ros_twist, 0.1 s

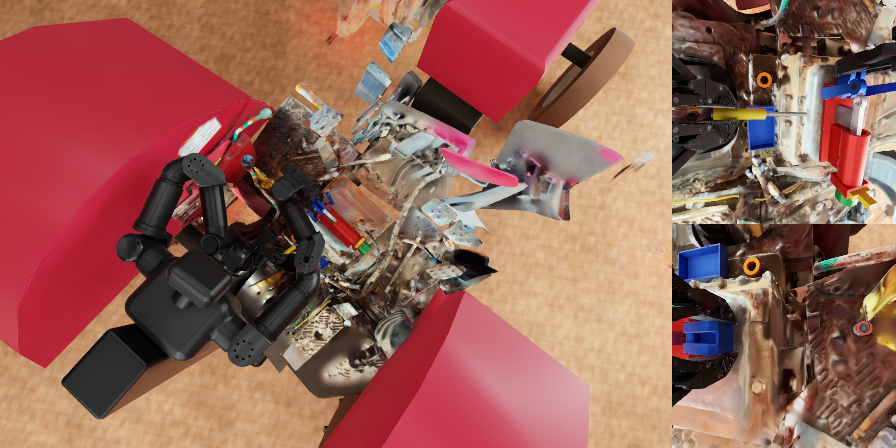R 502 -22 134, -1 -18 -98, 100 -5 0, 38. L 258 -70 189, 38 -29 -88, -14 -96 25, 16. Camera 324 -289 1586, 12 10 -99, 66 -76 0

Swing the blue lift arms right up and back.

right_twist: {linear: {x: -0.004, y: -0.005, z: -0.016}, angular: {x: -0.27, y: 0.00, z: 0.04}}
right_gripper: {position: 0.033}
left_twist: {linear: {x: 0.000, y: 0.000, z: 0.000}, angular: {x: 0.00, y: 0.00, z: 0.00}}
left_gripper: {position: 0.000}
